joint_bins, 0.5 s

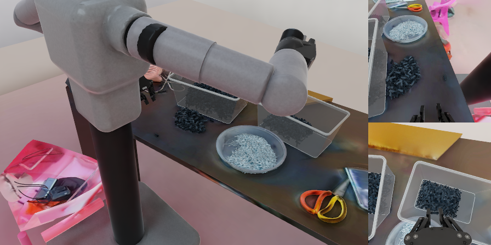R joints 65 66 -73 -95 94 54 -17, 515 -294 177, 45 15 -88, 32 -95 0, 17. L joints 13 66 27 -123 -13 18 -46, 221 105 86, 2 -67 -74, -100 -3 0, 27. Camera -387 -752 767, 54 59 -61, 74 -68 0

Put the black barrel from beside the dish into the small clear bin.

111 85 116 187 120 107 124 35 128 128 128 128 128 128 128 99
